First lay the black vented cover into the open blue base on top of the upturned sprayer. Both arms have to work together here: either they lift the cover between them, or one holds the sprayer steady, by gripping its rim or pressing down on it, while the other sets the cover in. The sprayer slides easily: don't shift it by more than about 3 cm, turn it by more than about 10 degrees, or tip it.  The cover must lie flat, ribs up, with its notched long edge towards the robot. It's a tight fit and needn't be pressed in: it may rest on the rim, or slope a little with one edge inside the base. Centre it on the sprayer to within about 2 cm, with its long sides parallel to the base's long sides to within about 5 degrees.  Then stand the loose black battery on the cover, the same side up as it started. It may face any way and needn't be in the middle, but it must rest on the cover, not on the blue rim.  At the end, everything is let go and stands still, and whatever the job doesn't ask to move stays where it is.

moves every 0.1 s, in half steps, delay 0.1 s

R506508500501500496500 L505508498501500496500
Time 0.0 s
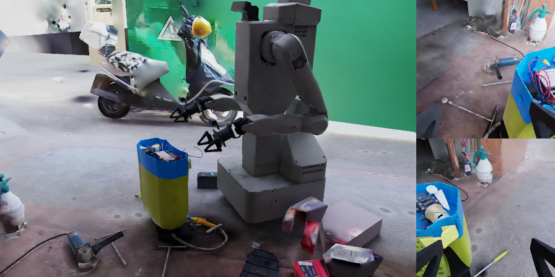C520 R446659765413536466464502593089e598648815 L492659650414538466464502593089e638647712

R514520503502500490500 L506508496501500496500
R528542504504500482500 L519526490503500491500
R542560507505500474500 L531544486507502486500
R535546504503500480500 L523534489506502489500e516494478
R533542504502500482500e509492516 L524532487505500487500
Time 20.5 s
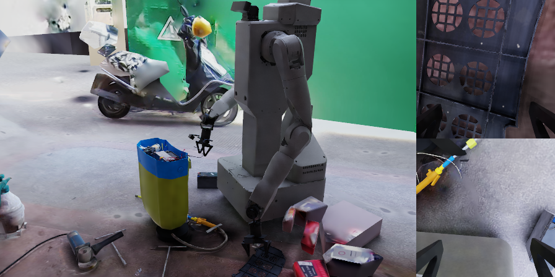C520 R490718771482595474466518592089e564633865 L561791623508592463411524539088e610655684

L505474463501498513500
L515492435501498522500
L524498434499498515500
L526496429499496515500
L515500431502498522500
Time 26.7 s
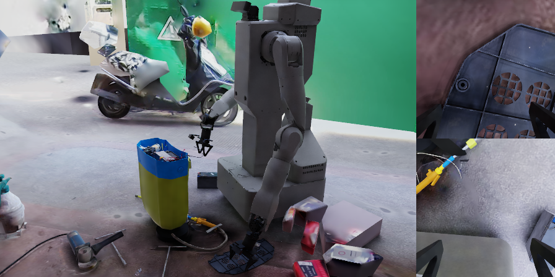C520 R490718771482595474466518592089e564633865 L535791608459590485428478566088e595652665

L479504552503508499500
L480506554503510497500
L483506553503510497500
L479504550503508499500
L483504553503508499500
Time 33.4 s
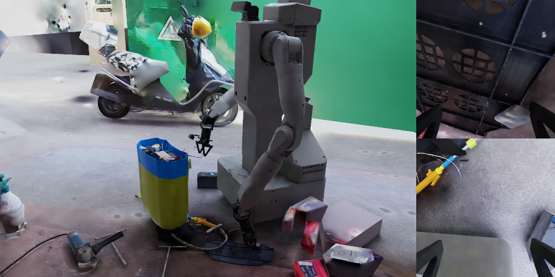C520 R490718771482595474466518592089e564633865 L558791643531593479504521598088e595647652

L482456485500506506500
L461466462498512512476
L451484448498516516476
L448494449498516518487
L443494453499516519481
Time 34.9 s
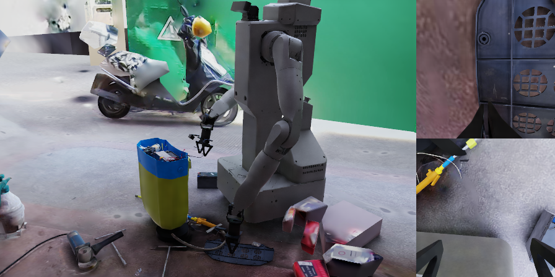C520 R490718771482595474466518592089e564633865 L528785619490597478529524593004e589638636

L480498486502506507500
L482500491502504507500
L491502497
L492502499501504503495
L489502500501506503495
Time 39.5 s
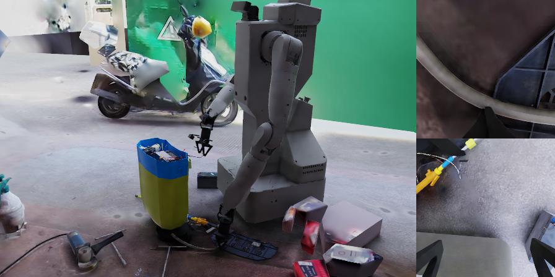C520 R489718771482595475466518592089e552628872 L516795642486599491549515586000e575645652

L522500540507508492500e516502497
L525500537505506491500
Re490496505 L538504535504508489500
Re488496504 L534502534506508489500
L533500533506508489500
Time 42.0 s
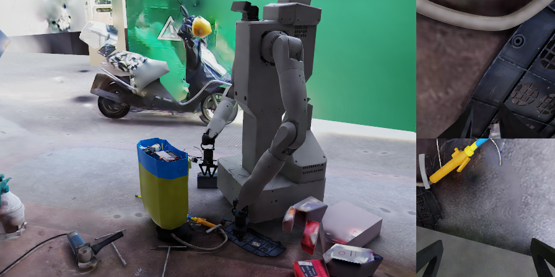C520 R500743743500594467459531586089e545644848 L542787651502599510530490595028e597639638

R502526454495496496500 L536500483501486498500
R510528457497496497500 L537500480501484498510
R522540453496492494500 L535498479503478499510
R531550445495490492500 L541498477504474500505
R535544440495490492500 L549500476504474500510
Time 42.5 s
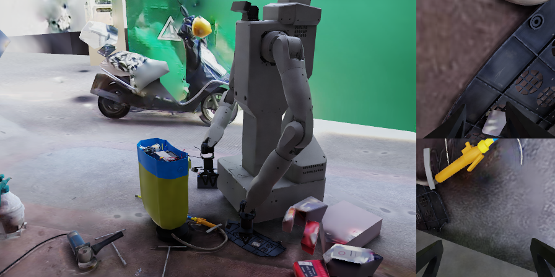C520 R502753732506593463457536583089e541649837 L549786647499599514513486598040e604638637

R529538438495490492500e477516440 L555500473503474499510
R528536442495490492500e476512444 L552500474503476499506
R528536446496490494500 L549500476504474500510
R530536447494490493500 L548500475504474500510
R535532451494490493500 L544500478503476499506
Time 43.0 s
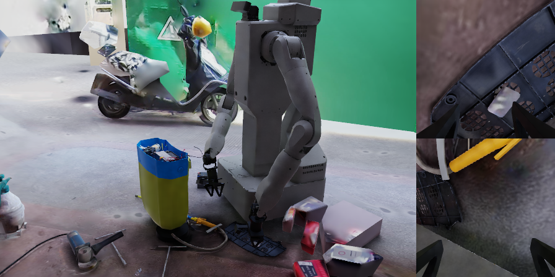C520 R511763720517590460453543577089e537652823 L558786642495598517490482598055e613636636

R541532451496490494500 L549500477503476499510
R542534449494488493500 L551500476504472501510
R543532454494488493500 L549500477504476501506
R537528452496490494500 L554500475503476499510
R539530452496490494500 L550498474502474501510e539494510
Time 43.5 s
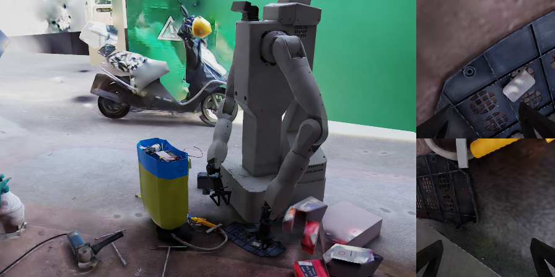C520 R522772710527587458449550570089e536654810 L568786637489598519469479593069e620634636

R536530454496490494500 L543498475504476501506e536496511
R536524456496490494500 L549502484504480500510
R528518464495492496500 L544502491503482499510
R519514471497494497500 L533500491502484501506
R517512476499494497500 L526500488502486501500
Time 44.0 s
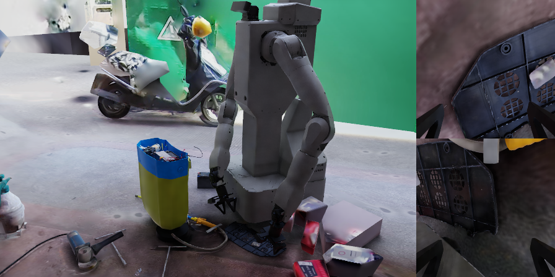C520 R530778700534583457447555564089e536655796 L577785632485597519452476585085e627633638

R515512482499494497500 L519500490502490501500
R513508483 L515498488500492500500
R509504488 L507498492
R509502488 L511500493500494500505
R512506490498496499500 L514500492500492500505
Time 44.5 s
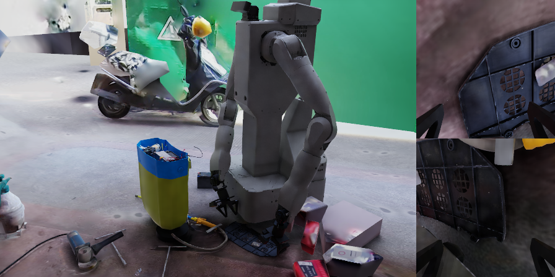C520 R532781697536583457446556563089e536655790 L579785631482597519447474581086e629633638

R512508490 L517498489500490500500
R511506487499496497500 L521500491500490500500
R509502488 L515500493
R503500491 L510500495
R503498497
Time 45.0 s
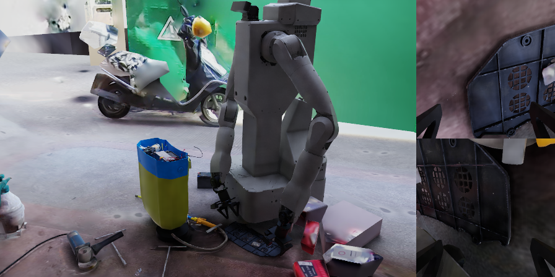C520 R534782696538582457445557561089e536655786 L582785630481597518442474577089e631632639

R504500500 L500498496
L500498496
R505500498
L501500496
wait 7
R496504500497498501500 L500502506503500499500
R494506500496498505500 L498506510503498497500
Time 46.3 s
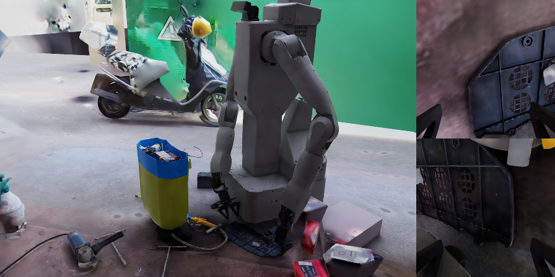C520 R535782695539582457445558560089e536654785 L582785629481597518442474577089e631632639

R491510501498496506500 L499508515503496497500
R494506500497498503500 L499506515
R492506499497498503500 L498506516503496497500
R490506498496498505500 L497508514504496495500
R490508498496496505500 L494510515504496495500
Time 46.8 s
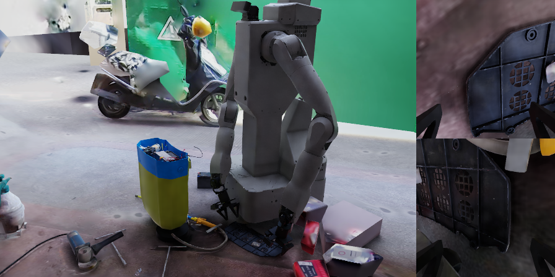C520 R534784695537581455442558557089e536654783 L584786632483597520439474575089e631633640

R491504497496498505500 L494508515
R493506495 L493506514503498497500
R496508499 L496508511503498497500
R499508497 L497510509503498497500
R498506495 L495510509
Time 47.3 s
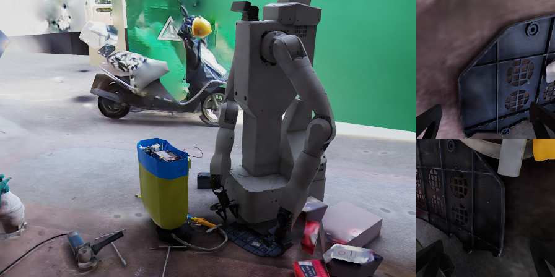C520 R533786695536581454440557555089e536654780 L584788634486597521436474573089e629635642

R497506497 L493512506
R497504497 L496512505
R497502497 L497512503
R498502499 L496508505
R496502499 L497508503
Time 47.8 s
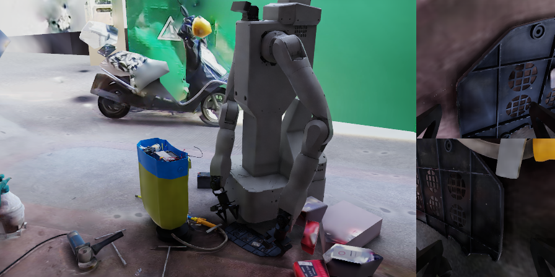C520 R533787695536581454440557555089e537653777 L583791635486597522435474572089e627637644

L497506503
L497506501
L497506503
L495506502
L495506502
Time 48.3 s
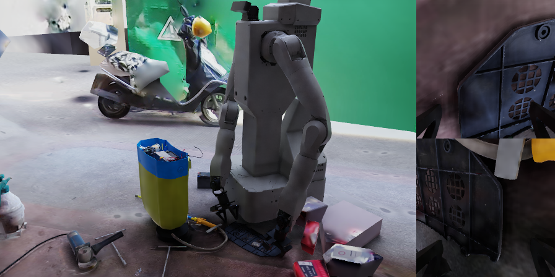C520 R532787695536582454440557555089e537653777 L583792635486597522435474572089e625638645

L494506504
L495506502
L497506503
L500500500
L500500500500500500500
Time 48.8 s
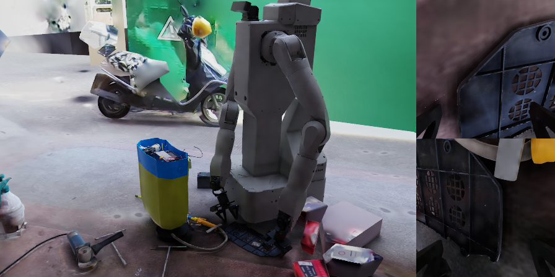C520 R532787695535582454440557555089e537653777 L583792635486596523435473571089e624639645

L500500500
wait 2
L494498504
L490498511496502500500
L483500517
L473500528
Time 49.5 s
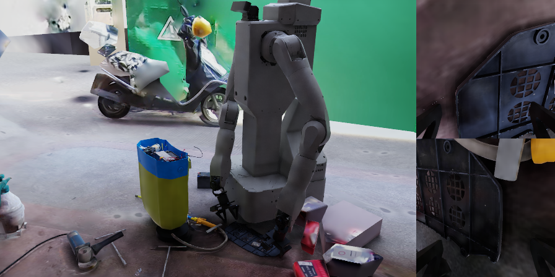C520 R532787695535582454440557555089e537653777 L581792635486597521436475572089e624639645

L474500531500502500500
L467502537
L467500539
L469500538
L474500535
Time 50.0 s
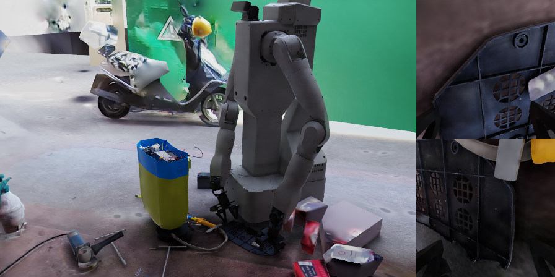C520 R532787695535582454440557555089e537653777 L576792641487597520436476573089e624640647

L479500528
L480500527
L480500527
L476500532
L473498539506502502500
